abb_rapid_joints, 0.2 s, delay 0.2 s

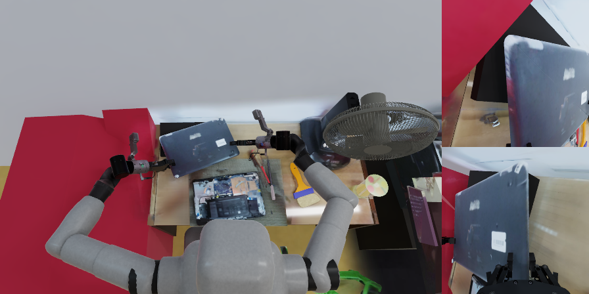R joints 61 35 -80 -63 110 43 9, 541 -53 75, 24 74 -62, 27 -67 -69, 23. L joints -50 67 75 -83 -138 46 9, 442 246 57, 27 -65 -71, 23 -67 71, 22. Camera 50 43 1223, 38 -3 -92, -2 -100 2
T_ROB_R: MoveAbsJ [61.1,34.8,-79.7,-63.2,109.9,42.5,8.6], vmax, fine, tool0;
T_ROB_R: g_MoveTo 22.9;
T_ROB_L: MoveAbsJ [-50.0,67.2,74.7,-82.7,-138.3,46.0,8.7], vmax, fine, tool0;
T_ROB_L: g_MoveTo 21.8;

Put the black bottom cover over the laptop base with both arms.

T_ROB_R: MoveAbsJ [60.1,34.7,-77.6,-63.3,108.8,43.5,8.3], vmax, fine, tool0;
T_ROB_R: g_MoveTo 16.1;
T_ROB_L: MoveAbsJ [-50.2,67.4,74.6,-83.0,-138.5,46.1,8.8], vmax, fine, tool0;
T_ROB_L: g_MoveTo 14.8;
